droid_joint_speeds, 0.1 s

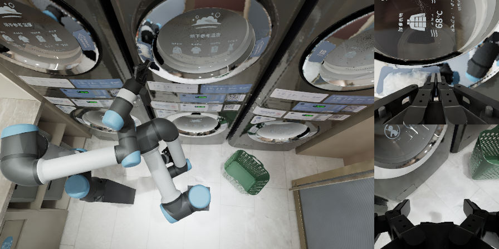R joints -150 -28 143 -215 -121 71, 295 -143 636, 38 -37 -85, -68 -73 0, 85. L joints -250 -93 100 -187 -38 90, 483 -54 1464, 95 -32 0, 0 0 -100, 1. Camera -64 -263 2198, 37 3 -93, 8 -100 0

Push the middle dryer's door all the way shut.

[0.00, 0.00, 0.00, 0.00, 0.00, 0.00, 0.00, 0.06, 0.04, -0.04, 0.00, -0.03, 0.00, 1.00]
